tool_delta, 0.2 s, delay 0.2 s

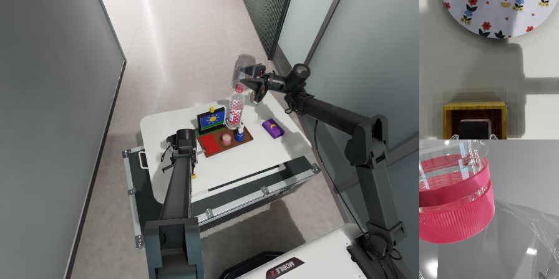R 123 425 576, -97 -15 17, -15 -16 -98, 75. L -106 660 345, -22 88 42, 88 0 48, 17. Camera 709, 0 83 56, 100 0 0

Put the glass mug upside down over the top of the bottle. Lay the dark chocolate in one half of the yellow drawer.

R494509506498508482460 L500500500500500500483
